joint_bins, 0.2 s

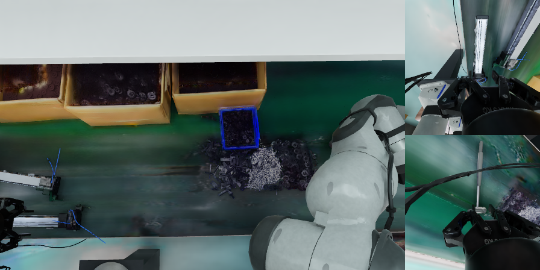R joints -114 -39 94 -145 59 131 -93, 403 -484 108, 3 2 -100, -49 87 0, 45. L joints -11 -42 75 -162 42 126 116, 198 526 117, 0 -24 -97, 100 -3 0, 61. Camera 241 17 1059, 22 0 -98, -1 -100 0

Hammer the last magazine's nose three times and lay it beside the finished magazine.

done
